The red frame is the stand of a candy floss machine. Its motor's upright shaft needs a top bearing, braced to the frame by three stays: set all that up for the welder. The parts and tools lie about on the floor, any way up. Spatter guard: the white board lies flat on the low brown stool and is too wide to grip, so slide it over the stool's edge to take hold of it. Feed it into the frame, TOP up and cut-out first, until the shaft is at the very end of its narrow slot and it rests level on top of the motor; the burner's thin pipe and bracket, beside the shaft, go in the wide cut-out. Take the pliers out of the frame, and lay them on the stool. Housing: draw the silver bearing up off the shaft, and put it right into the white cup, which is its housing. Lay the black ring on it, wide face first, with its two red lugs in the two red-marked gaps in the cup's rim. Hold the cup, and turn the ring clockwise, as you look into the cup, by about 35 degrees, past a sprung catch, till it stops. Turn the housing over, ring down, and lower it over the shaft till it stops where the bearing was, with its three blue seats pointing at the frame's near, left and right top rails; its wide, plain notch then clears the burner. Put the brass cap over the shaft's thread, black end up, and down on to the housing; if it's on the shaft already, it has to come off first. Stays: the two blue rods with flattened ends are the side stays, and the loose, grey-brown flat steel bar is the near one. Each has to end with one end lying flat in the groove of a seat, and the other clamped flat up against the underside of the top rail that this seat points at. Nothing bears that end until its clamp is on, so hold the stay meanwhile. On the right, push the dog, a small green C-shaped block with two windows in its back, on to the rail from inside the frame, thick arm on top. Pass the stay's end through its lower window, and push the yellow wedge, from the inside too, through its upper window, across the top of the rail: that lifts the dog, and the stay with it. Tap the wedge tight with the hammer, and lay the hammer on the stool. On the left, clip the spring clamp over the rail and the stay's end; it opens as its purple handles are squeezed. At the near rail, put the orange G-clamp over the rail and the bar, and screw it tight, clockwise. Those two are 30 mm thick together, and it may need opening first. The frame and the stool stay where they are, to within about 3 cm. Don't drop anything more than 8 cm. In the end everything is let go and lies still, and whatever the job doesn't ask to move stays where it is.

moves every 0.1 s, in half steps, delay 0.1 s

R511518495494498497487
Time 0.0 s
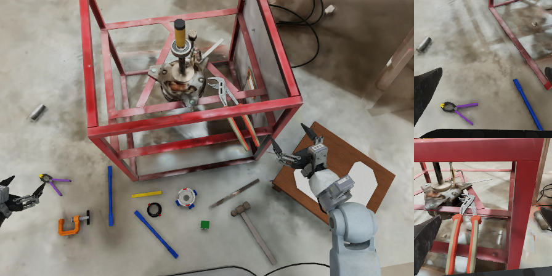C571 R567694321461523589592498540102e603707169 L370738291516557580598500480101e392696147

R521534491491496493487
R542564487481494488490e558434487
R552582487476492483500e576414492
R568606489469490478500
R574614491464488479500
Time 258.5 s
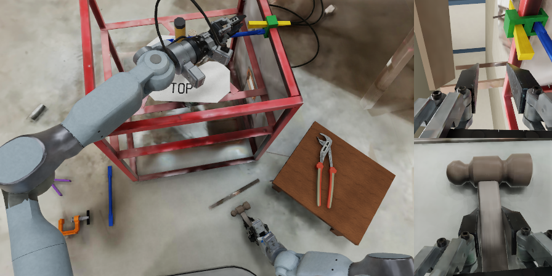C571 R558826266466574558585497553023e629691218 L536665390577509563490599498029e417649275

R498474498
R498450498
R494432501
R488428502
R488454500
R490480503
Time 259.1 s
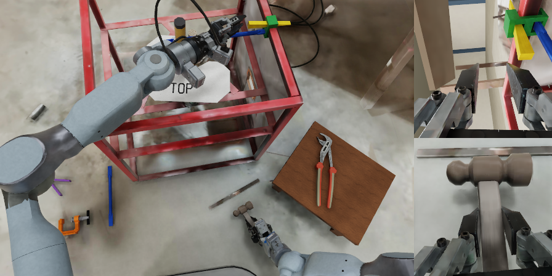C571 R559816265467575557585497553023e632683219 L536665390577509563490599498029e417649275

R492492503
R492492503
R492492503
R492492503
R494492503
R496494503
R498496504
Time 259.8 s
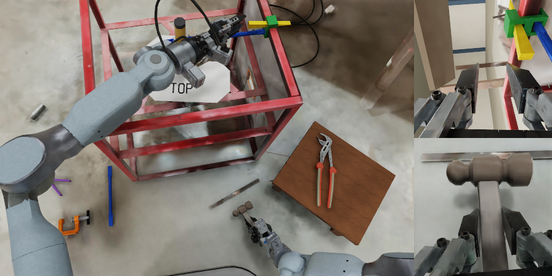C571 R559815265467575557585497553023e633682219 L536665390577509563490599498029e416648275

R498496502
R484484512504492501490 L488498480498502502510
R473474521506484499490 L477496459498504502510
R455456539511474495490 L459490428496510501507
R443442549513468492490 L452490403494514503500
R430428559515464492490 L444486388493516505500
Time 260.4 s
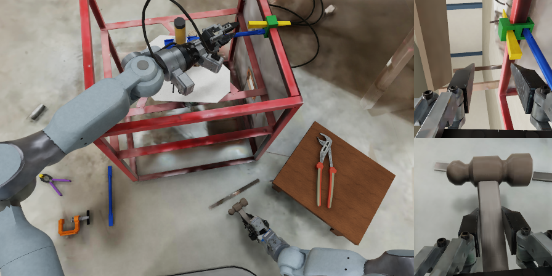C571 R553809269461574555576492565023e634680221 L529665380579512559488599495038e406647270

R423420563515460492490 L445486376491518505500
R421414564517458492490 L442486372491518505500
R421410564517460490490 L440488373493516505500
R423404563518460488490 L440488373495518505500
R422398560518460488490 L439490375495518505500
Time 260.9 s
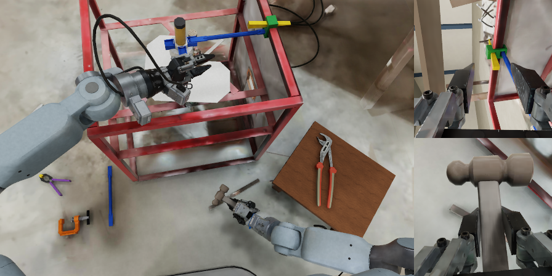C571 R535792281449572547545476586023e635674226 L512663350586520547483598489039e383642251

R426388559518462486490e500488512 L435494377496518503500
R430380556518462484490e500492512 L435496377496520503500
R437376548518464486490 L442504384498518504500
R446376543518466486490 L447506392499514504500
R457376537520468484490 L455534399497508510500
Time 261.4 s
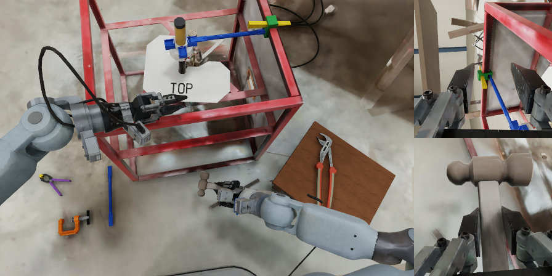C571 R519767291446576537509462592023e635670230 L495662320591525532477597489039e368642227

R461374535520470486490 L459552410496504514500
R468366530520470484490 L459580424493504521500
R476360531524470483490 L455598444492502527500
R482350532528470483490 L448610463494500533500
R490348529528470483490 L445616473491498537500
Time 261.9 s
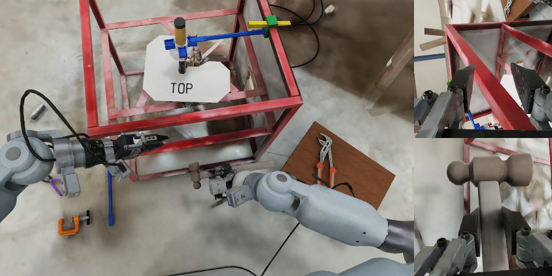C571 R513737296449579533476450583023e634666236 L482682302586544528459590485039e363644209

R500346528530470484490e496486518 L440620480491496539500
R506346531532472484490e496488518 L438620482491496539500
R512348532534474486490 L436620482489496537500
R514348530536474487490 L435618486489498537500
R524352531538476487490 L435620486489498535500
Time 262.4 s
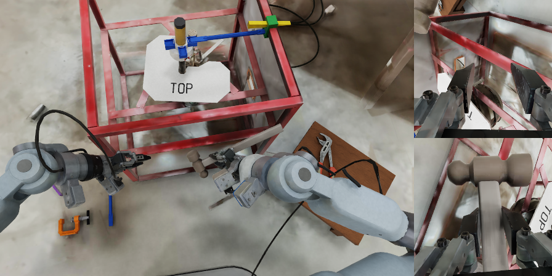C571 R515702300452579537446440559023e634661241 L465713297564573526431569477039e362645207

R528352534540476487490 L437620488492498533500
R533356543540480487490 L436624484492500531500
R534360551540482489490 L438624480492502531500
R533370559541482491490 L436626480490502529500
R532378565541484491490 L440624478490502527500
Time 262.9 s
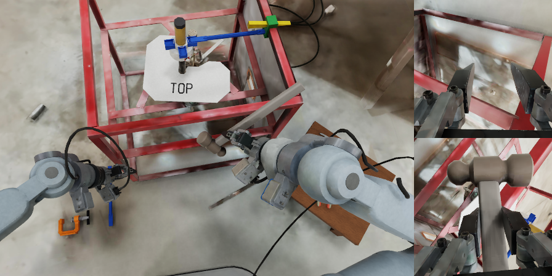C571 R522670307452572551427435522023e634655242 L448743294539590521414543474039e363647213

R530400579544488490490 L436626480491504525500
R525414586544490490490 L434626477491508523500
R514448593540490487490 L430624479489508523500
R509468602540492487490 L430624479489508523500e519518555
R502498607534494484490 L431620485489508521500e523522557
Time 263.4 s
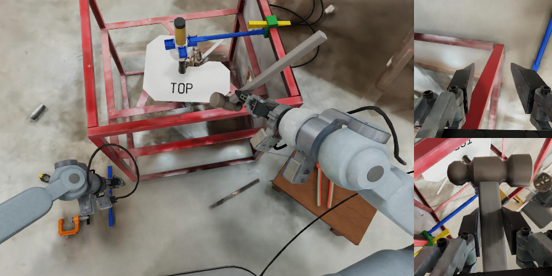C571 R528651328453554570418444488023e633655244 L432774289519597513405522477039e366653223

R498512607531496480490 L428616483488508519500
R492516612529500478490 L425614484488510519500
R487516615529502478490 L425612484486510518500
R481512615523504479490 L441598488488508515500
R480508610519508478490e437530581 L452586494493506511500
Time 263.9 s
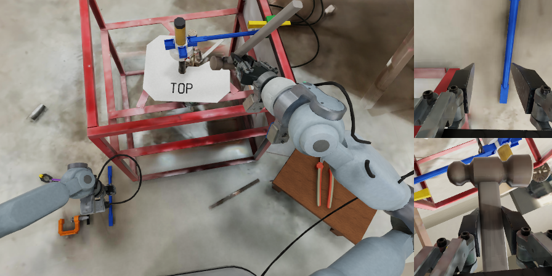C571 R526654356462541583409470473023e626662255 L416802285505600502401505484039e373660236

R478496606517510478490e433518580 L472564496495502505500
R479490600514512482490 L482544498
R480490590512512483490 L492520501e512504518
R483490583510510483490 L496508499e508496513
R488502565507508489490e465476536 L498500504
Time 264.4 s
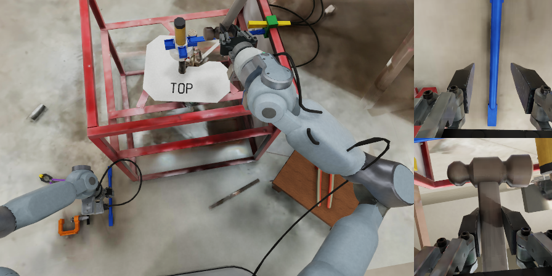C571 R520655378475536590403490477023e611666272 L411814284501600498401501485039e377666241

R491512551505508493490e479474523 L499498506
R500520528505506495490 L499498506
R502524512 L499500504
R503518504 L501500504
R503512504
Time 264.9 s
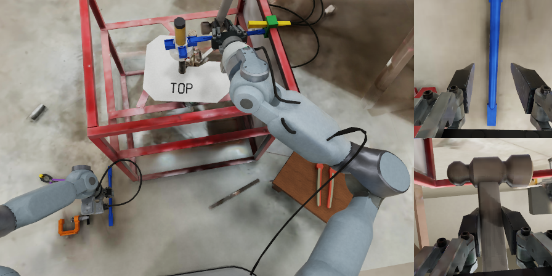C571 R518662388482535592402499481023e606664277 L411814284501600498401501486039e377666242

R501496504e506488497
R504490502e506484499
R504484502
R501480504
R501482504
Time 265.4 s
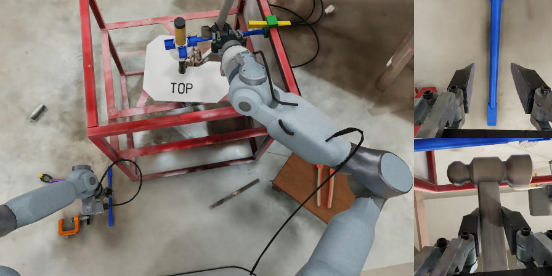C571 R518665388482535592402499481023e607663276 L411814284501600498401501486039e378666242

R501482504
R501484504
R501484504
R502488502
R504488502
R502488502
R503490508
R504492515
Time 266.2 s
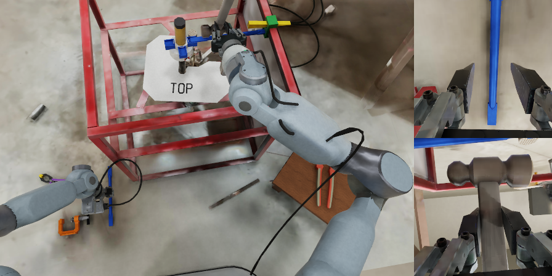C571 R518664388481535592402499481023e607663277 L411814284501600499401501486039e378666242

R508494517
R508496517
R506494515
R505492511e504484501
R503492506e504484501
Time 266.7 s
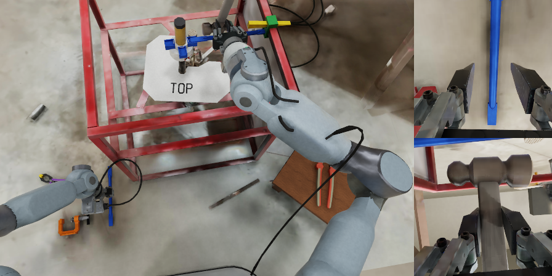C571 R519665391481535592402499481023e607663277 L411814284501600499401501486039e378666242

R504490502
R505490505
R503488504
R502488502
R504488502
R502490502
R501490504
R498490504
R496490503
R567494513
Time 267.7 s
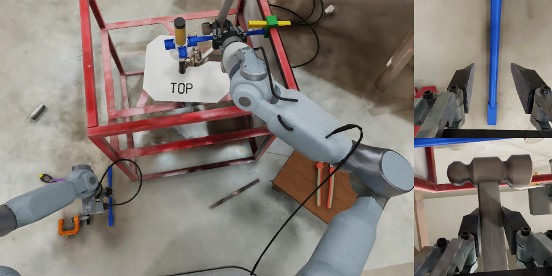C571 R519665391482535592402499481023e607661277 L411814284501600499401501486039e378666242

R640498524
R566490517502506500490
R430478497
R409482490
R460484495
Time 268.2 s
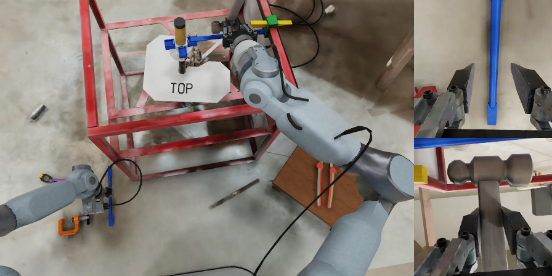C571 R526666392483535592402499482023e611661274 L411814284501600499401501486039e378666242

R515488508
R511488506
R506488503
R504490502
R502490502
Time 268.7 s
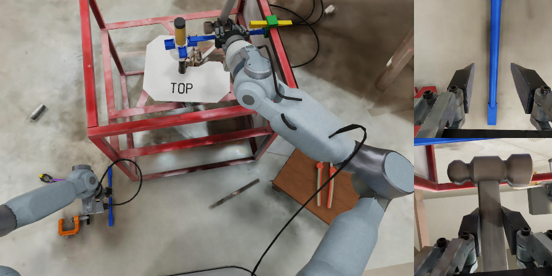C571 R520665391481535592402498480023e609661275 L411814284501600499401501486039e378666242

R502490502
R502492502
R498492502
R492492501
R563498510
R636502522
R565494514502506500490
R430482495
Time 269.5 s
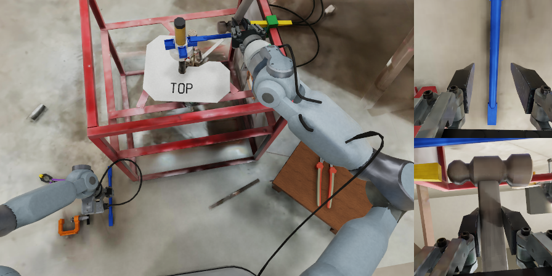C571 R532665393480534592402498479023e615660270 L411814284501600499401501486039e378666242

R413488489
R459490493
R511492506
R511492506
R504492502
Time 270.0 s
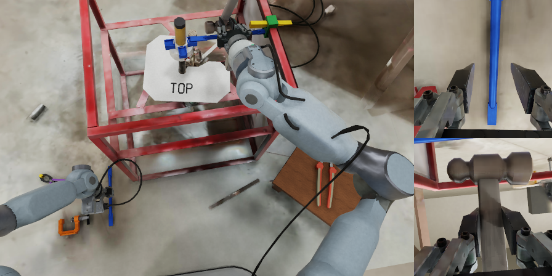C571 R521664391480534592402498480023e609661275 L411814284501600499401501486039e378666242

R502492502
R502492502
R502492502
R494494501
R484494498
R556500507
R633504519
R618504521500506498490
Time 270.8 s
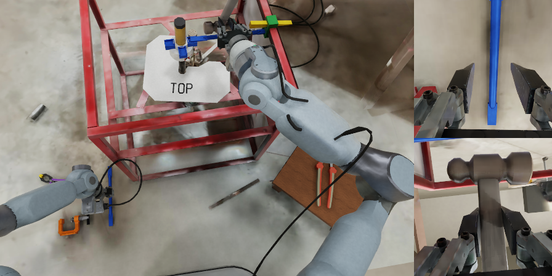C571 R520664391477534591403497477023e610660274 L411814284501600499401501486039e378666242

R537500509
R456496496500504500477
R403490489500504500477
R417488489500498502478
R463490493
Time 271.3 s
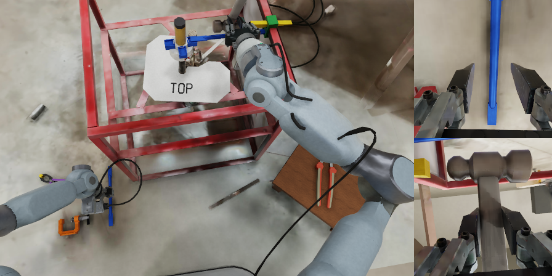C571 R527664393482534592402498482023e611660273 L411814284501600499401501486039e378666242

R511496506
R509496505
R504496502
R502496502
R502496502
R502496500
R504476501
R502456500
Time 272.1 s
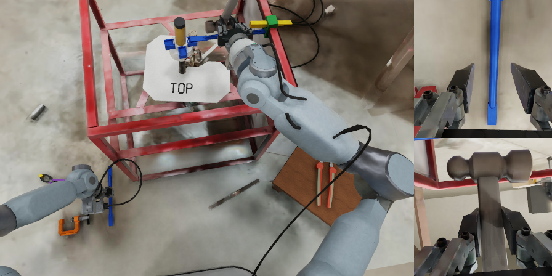C571 R522663391480535592402497480023e609660275 L411814284501600499401501486039e378666242

R516436504501502504490
R529428506503504510490
R551436509502508516490
R569446511499510520490e532480474
R589458514499510526490e541486463
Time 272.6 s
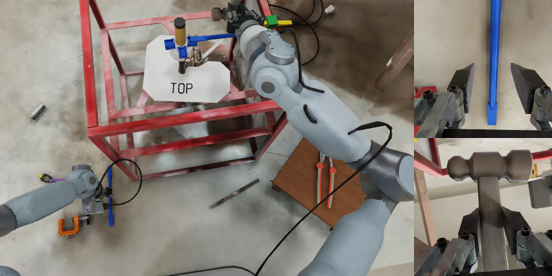C571 R528650392480533592402489482023e612657273 L411814284501600499401501486039e378666242

R601462513498512530490
R623474516497514538490
R633480519498512544490
R642494522498512546490
R644504525498512546490
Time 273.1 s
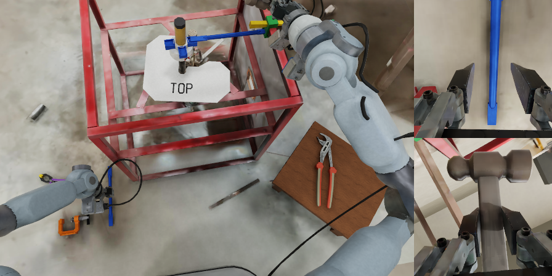C571 R555643395478529593410458491023e623656261 L411814284501600499401501486039e378666242

R640520524498512548490
R638530522498514550490e527524449
R635550517498516550490e523526450
R627562514497516552490
R620580505499518552490
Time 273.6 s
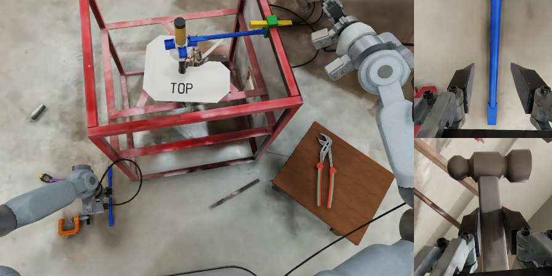C571 R588650400477520595436423501023e631660246 L411814284501600499401501486039e378666242

R615588499502522551490
R605598485500524548490
R596602478502524549490
R587602465502526547490
R583606454502528547490
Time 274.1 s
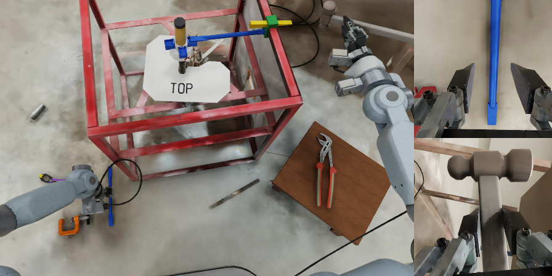C571 R614673398491511599480402509023e636661234 L411814284501600499401501486039e378666242

R572604441502530545490
R561606433500530544490
R556602425501530542490e508486467
R553596418501530540490e508482471
R552590412503530543490
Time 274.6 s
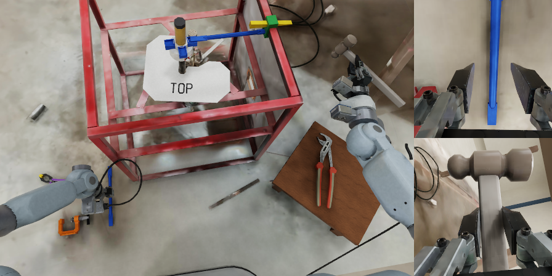C571 R633699382516510598525403506023e638658226 L411814284501600499401501486039e378666242

R550582412503530541490
R546578413501530538490
R541576417499528536490
R530552437501518524490
R522534456500512516490
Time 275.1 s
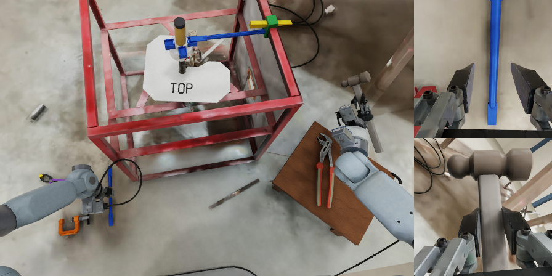C571 R645719361537519591558418494023e639652222 L411814284501600499401501486039e378666242

R523528459502514516490
R528532453502516518490
R539556430500524528490
R550572412501532538490
R555582400501534540490
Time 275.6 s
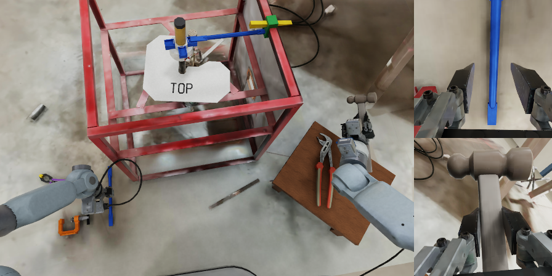C571 R653731347547529584573434482023e640648221 L411814284501600499401501486039e378666242

R555580400501534538490
R557580401499534538490
R557582401499534540490
R559580403499534540490
R565578404499534538490
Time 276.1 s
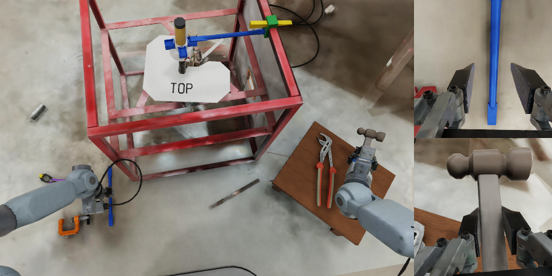C571 R664753323554550567584466458023e639642221 L411814284501600499401501486039e378666242

R566572408502534534490
R566570410500534534490
R558560423498528528490
R554550438499524520490
R542550459501516510490
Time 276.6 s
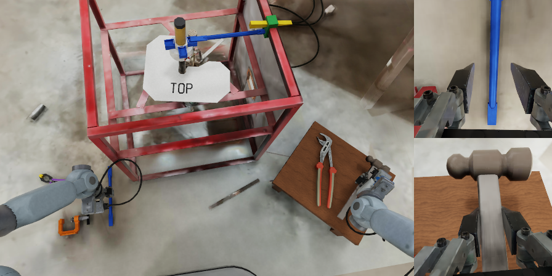C571 R675772302551569552576493435023e639641221 L411814284501600499401501486039e378666242

R530554472501510506490
R520548482
R522536489
R519522492
R517514494
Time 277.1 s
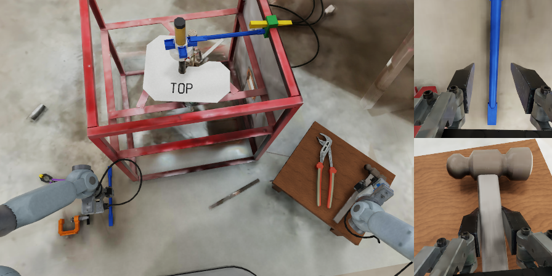C571 R677785298549572549572498431023e640649221 L411814284501600499401501486039e378666242

R517504494
R515498494
R515494496
R515494496
R515494496
R515494496
R515494496
R513496496
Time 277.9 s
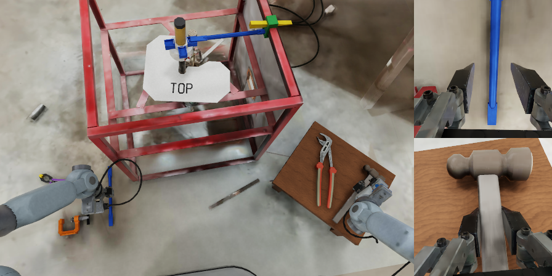C571 R678786298549572549572498431023e640651221 L411814284501600499401501486039e378666242

R509498495
R506498497
R504498497
R504498497
R504500497
R502500498
R502504498
R502508498
R502510498
R502512498
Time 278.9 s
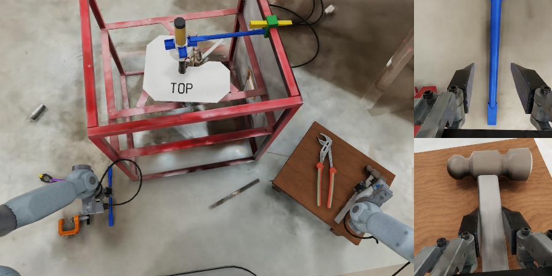C571 R679787298550571549572497430023e639652221 L411814284501600499401501486039e378666242

R502512498
R500500500
R500500500
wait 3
R500500500500500500520
R500500500500500500520
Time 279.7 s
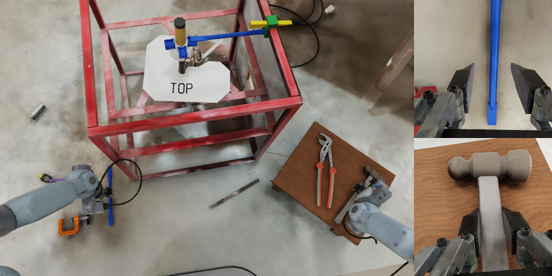C571 R680788298550571549572497430023e639653221 L411814284501600499401501486039e378666242

R500500500500500500518
R495506495498500502506
R489496491
R487486488
R480470481
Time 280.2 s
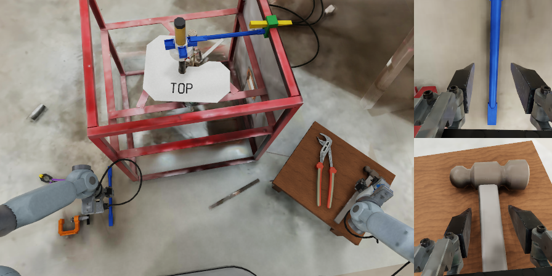C571 R680785299551570550572497430041e639651221 L411814284501600499401501486039e378666242

R475462475
R473458472
R472458470
R479480477
R484502486
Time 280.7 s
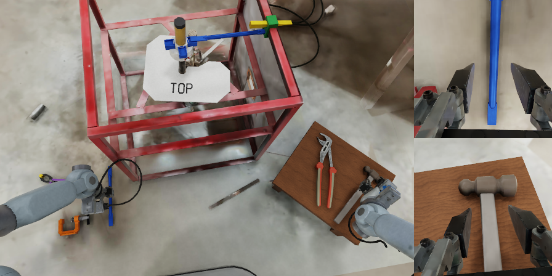C571 R677774296551570550572497430041e639639222 L411814284501600499401501486039e378666242

R489512489
R493510489
R493510489
R493510489
R493510489
R493510489
R495508491
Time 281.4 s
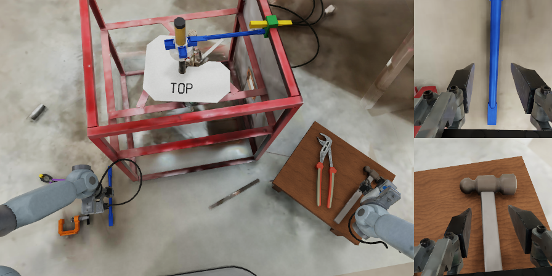C571 R676773295551570550572497430041e639637222 L411814284501600499401501486039e378666242

R495506495
R496504498
R498504498
R498502498
hold
L498512500
L496524498
L493540493500502502500
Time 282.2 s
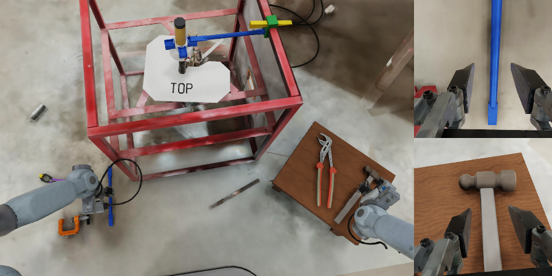C571 R676774294551571549572497430041e639637222 L411815285501600499401501486039e378667243

L491550493
L493548491
L493542495
L495532495
L494524497
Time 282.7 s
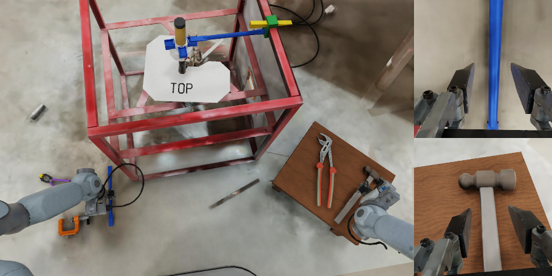C571 R676774294551571549572497430041e639637222 L410825284501600499401501487039e382673245

L496516498
L498512498
L498506498
hold
hold
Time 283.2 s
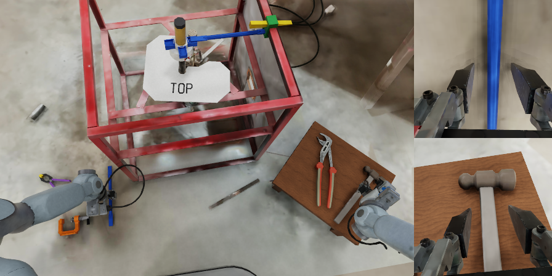C571 R676774294551571549572497430041e639637222 L410828284500600499401500487039e383675246

hold
L500502498500500500461
L500502498500500500461
L500502498500500500473
L500500500500500500488
L500500500500500500488
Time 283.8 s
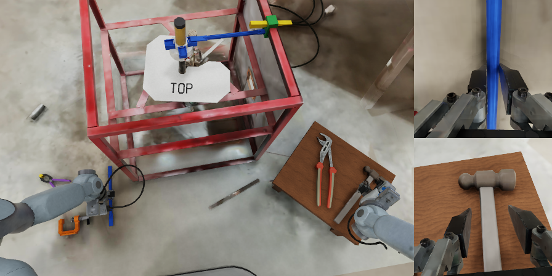C571 R676774294551571549572497430041e639637222 L410828284500600499401500487013e383674245

L500500500500500500488
L500476500
L500450500
L502436502
L506434501
L506460499
L506486501
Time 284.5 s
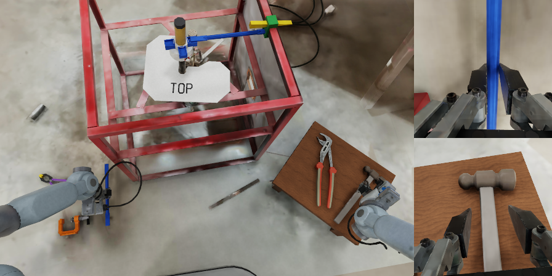C571 R676774294551571549572497430041e639637222 L409817284500600499401500486013e378668242

L502498498
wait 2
R483482504498496502494 L518500482499498494490
R467464506496492503494 L535502466500498486490
R444438515493488507495 L558502441503496476490
R423422522491486509500 L573500423504492468490
